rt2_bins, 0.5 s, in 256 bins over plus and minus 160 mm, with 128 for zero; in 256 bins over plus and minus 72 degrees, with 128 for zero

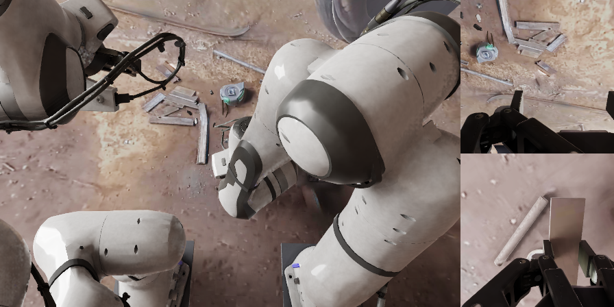R 241 -19 46, -1 0 -100, -57 -82 1, 33. L 343 269 443, 47 -1 -88, 3 100 0, 89. Camera -114 -2 969, 45 3 -89, 3 -100 -2

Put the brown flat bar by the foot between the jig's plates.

0 128 128 142 128 128 128 255 128 128 128 128 128 128 0
